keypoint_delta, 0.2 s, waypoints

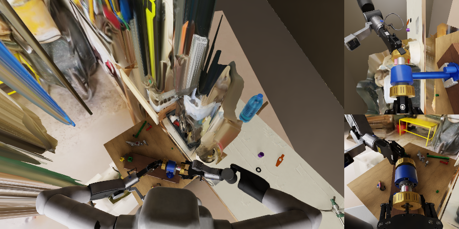R 66 1105 250, -84 49 23, 27 1 96, 58. L -60 1103 284, 84 1 54, -1 100 -1, 24. Camera 1202, 1 88 47, 100 -1 0

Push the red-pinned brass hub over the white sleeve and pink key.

R498500501511500540489500460 L500500500500476500500524500
